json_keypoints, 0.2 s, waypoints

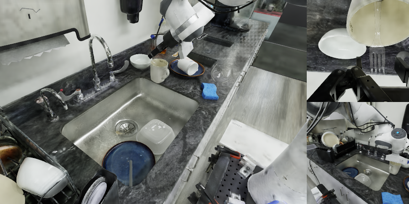R 684 -239 145, 66 8 -75, -13 99 -1, 55. Camera 214 446 531, 41 -64 -65, -81 -59 6
{"arm": {"points": [605.0, -248.4, 235.3, 688.8, -275.9, 145.7, 679.2, -201.4, 145.3]}}

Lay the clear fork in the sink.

{"arm": {"points": [619.4, -248.6, 225.5, 701.2, -254.1, 136.2, 696.2, -219.7, 136.3]}}
